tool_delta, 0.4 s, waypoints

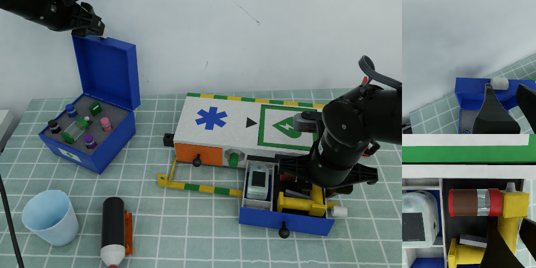R 179 508 317, 4 99 16, 98 -1 -18, 31. L -216 318 554, 32 71 63, 89 0 -45, 33. Camera 557, -3 75 66, 100 4 0

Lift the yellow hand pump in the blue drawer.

R500500500500500500469 L500500500500500500501
